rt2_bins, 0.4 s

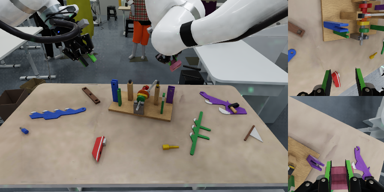R 610 -145 237, 45 -30 -84, 32 -83 46, 26. L 553 217 259, -11 -52 -85, -12 -84 53, 44. Camera -75 5 557, 79 -3 -61, -2 -100 2

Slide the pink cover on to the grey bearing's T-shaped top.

0 111 168 131 139 94 111 253 128 128 128 128 128 128 128
